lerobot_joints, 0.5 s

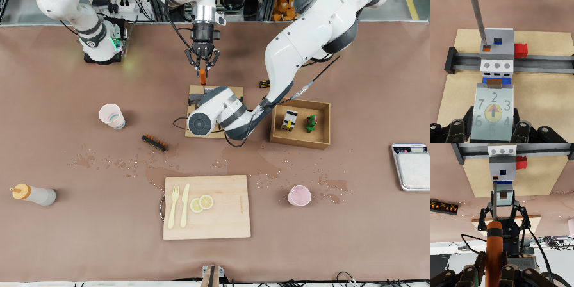R joints 72 9 7 -128 -72 118 -48, 285 -27 231, 83 -4 -55, 5 100 1, 22. L joints -28 59 -31 -69 5 103 130, 378 -16 57, -49 2 -87, 4 100 0, 46. Camera 860 27 1056, -34 -1 -94, 0 100 -1
{"right_j1.pos": 71.6, "right_j2.pos": 8.9, "right_j3.pos": 7.2, "right_j4.pos": -128.4, "right_j5.pos": -72.2, "right_j6.pos": 117.8, "right_j7.pos": -47.6, "right_grip.pos": 26, "left_j1.pos": -28.5, "left_j2.pos": 59.1, "left_j3.pos": -31.3, "left_j4.pos": -68.8, "left_j5.pos": 5.3, "left_j6.pos": 103.2, "left_j7.pos": 130.5, "left_grip.pos": 53}

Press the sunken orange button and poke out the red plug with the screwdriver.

{"right_j1.pos": 71.5, "right_j2.pos": 9.7, "right_j3.pos": 7.2, "right_j4.pos": -128.2, "right_j5.pos": -72.0, "right_j6.pos": 118.0, "right_j7.pos": -47.7, "right_grip.pos": 0, "left_j1.pos": -28.5, "left_j2.pos": 59.1, "left_j3.pos": -31.3, "left_j4.pos": -68.8, "left_j5.pos": 5.3, "left_j6.pos": 103.2, "left_j7.pos": 130.5, "left_grip.pos": 6}
